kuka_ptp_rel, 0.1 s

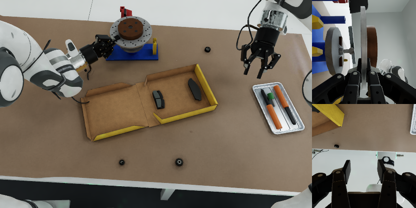R joints -8 37 8 -70 11 59 11, 505 -355 180, -75 22 -63, -19 -97 -11, 49. L joints -13 30 5 -119 -132 104 66, 694 177 127, 62 -78 8, -6 6 100, 10. Camera -9 7 837, 49 -1 -87, 4 -100 4

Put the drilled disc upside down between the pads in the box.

R: PTP_REL {A1 -0.02, A2 1.80, A3 0.34, A4 2.44, A5 2.40, A6 -1.46, A7 2.94}
R: GRIP(49.6)
L: PTP_REL {A1 -0.05, A2 -0.39, A3 0.03, A4 -0.04, A5 0.16, A6 0.35, A7 -0.31}
L: GRIP(0.5)
